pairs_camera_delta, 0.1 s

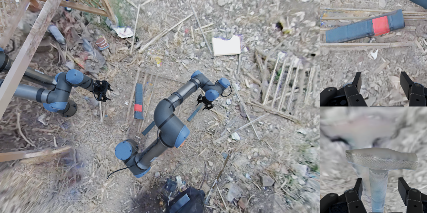R 331 2 1293, -31 53 79, 75 64 -13, 56. L -349 -80 1109, 36 27 89, -21 96 -20, 61. Camera 1294, 0 -21 -98

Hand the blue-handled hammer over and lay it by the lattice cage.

R: position x=-2 y=+1 z=+4 rotation rx=-0.5 ry=-0.1 rz=-0.5 grip=-39 | L: position x=+0 y=+0 z=+0 rotation rx=+0.0 ry=+0.0 rz=+0.1 grip=-1
